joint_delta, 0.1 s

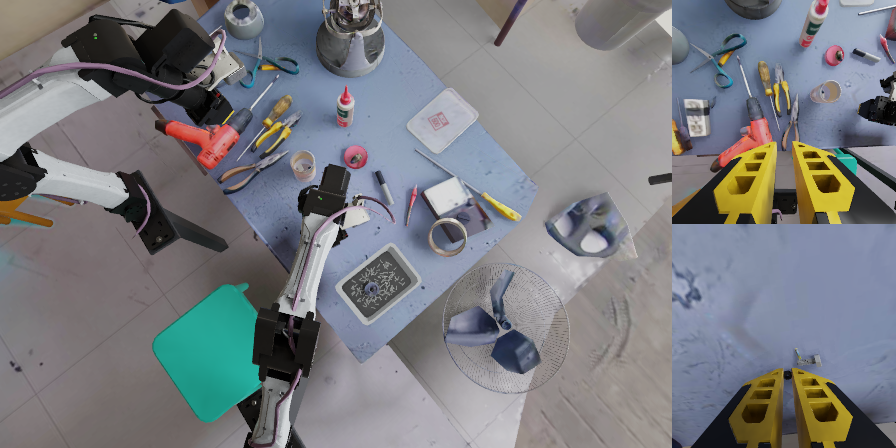R joints 42 141 120 -69 -1 50, 349 11 12, -1 0 -100, -13 -99 0, 8. L joints -2 79 83 -72 1 -9, 298 296 233, 37 -3 -93, 11 -99 8, 16. Camera 279 -132 903, 11 16 -98, 83 -56 0

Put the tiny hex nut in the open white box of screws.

R502503478505504502495 L500500500500500500499
